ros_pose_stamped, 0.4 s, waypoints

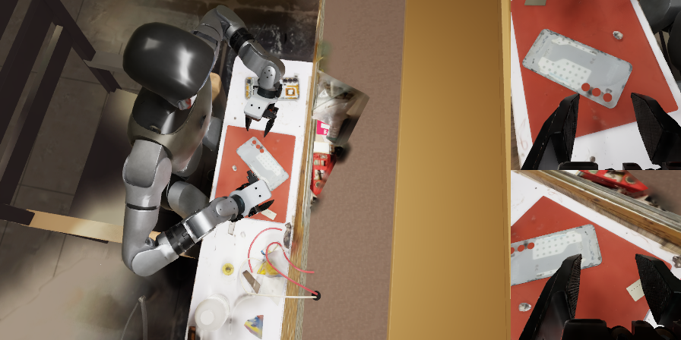R 229 -54 78, 50 61 -62, 71 -69 -10, 46. L 147 100 75, 0 -65 -76, -99 9 -8, 45. Camera 268 -267 1024, -9 26 -96, 94 33 0
right_pose: {position: {x: 0.2287, y: -0.0541, z: 0.0779}, orientation: {x: -0.836, y: -0.330, z: -0.384, w: 0.211}}
right_gripper: {position: 0.0461}
left_pose: {position: {x: 0.1466, y: 0.0999, z: 0.0749}, orientation: {x: 0.621, y: -0.703, z: 0.258, w: 0.231}}
left_gripper: {position: 0.0453}

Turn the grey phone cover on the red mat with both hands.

right_pose: {position: {x: 0.2384, y: -0.0351, z: 0.0620}, orientation: {x: -0.834, y: -0.365, z: -0.350, w: 0.222}}
right_gripper: {position: 0.0454}
left_pose: {position: {x: 0.1465, y: 0.0928, z: 0.0602}, orientation: {x: 0.562, y: -0.765, z: 0.219, w: 0.225}}
left_gripper: {position: 0.0447}
